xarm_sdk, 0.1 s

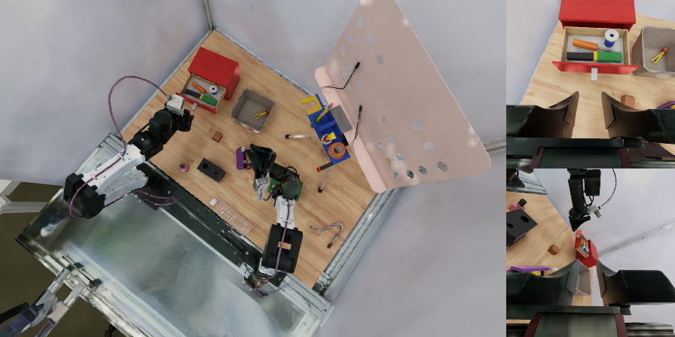R 328 10 228, -20 97 10, 49 2 87, 34. L 313 333 134, 85 22 -48, 25 -97 1, 46. Camera 170 -107 1087, 13 8 -99, 60 -80 1
right.set_servo_cartesian([328.2, 10.3, 228.1, 83.7, -28.8, -165.1])
right.set_gripper_position(318)
left.set_servo_cartesian([312.6, 332.9, 133.7, 179.3, -61.6, 15.0])
left.set_gripper_position(431)

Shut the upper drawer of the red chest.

right.set_gripper_position(316)
left.set_servo_cartesian([323.8, 328.5, 131.0, 179.8, -62.6, 12.0])
left.set_gripper_position(435)
